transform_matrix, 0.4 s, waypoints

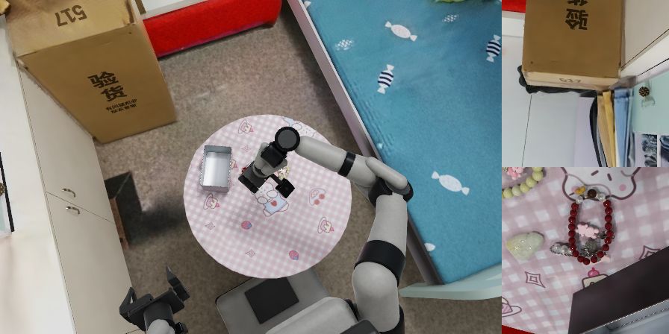R 450 -123 155, 18 1 -98, -34 94 -6, 89. L 281 259 378, 78 -1 -62, -3 100 -4, 89. Camera 159 65 1291, 27 -15 -95, -48 -88 0
right matrix: -0.922 -0.344 0.176 0.450 -0.348 0.937 0.005 -0.123 -0.166 -0.056 -0.984 0.155; gripper: 0.089
left matrix: -0.620 -0.026 0.784 0.281 -0.049 0.999 -0.006 0.259 -0.783 -0.042 -0.620 0.378; gripper: 0.089

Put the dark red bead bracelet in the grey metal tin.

right matrix: -0.935 -0.299 0.191 0.450 -0.304 0.953 0.005 -0.126 -0.183 -0.053 -0.982 0.135; gripper: 0.073
